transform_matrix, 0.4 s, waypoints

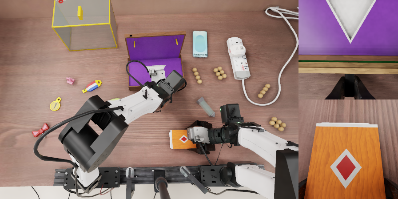R 137 -125 19, 0 71 -70, 100 1 0, 74. L 329 0 30, 41 2 -91, 6 -100 0, 10. Camera 63 33 785, 30 0 -95, -1 -100 -1
right matrix: -0.006 1.000 -0.004 0.137 0.703 0.007 0.711 -0.125 0.711 0.002 -0.703 0.019; gripper: 0.074
left matrix: 0.911 0.055 0.409 0.329 0.052 -0.998 0.020 0.000 0.409 0.003 -0.912 0.030; gripper: 0.010

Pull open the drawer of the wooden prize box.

right matrix: -0.012 1.000 0.002 0.137 0.704 0.007 0.710 -0.125 0.710 0.010 -0.704 0.019; gripper: 0.068
left matrix: 0.912 0.062 0.406 0.274 0.054 -0.998 0.032 -0.007 0.407 -0.007 -0.913 0.047; gripper: 0.000
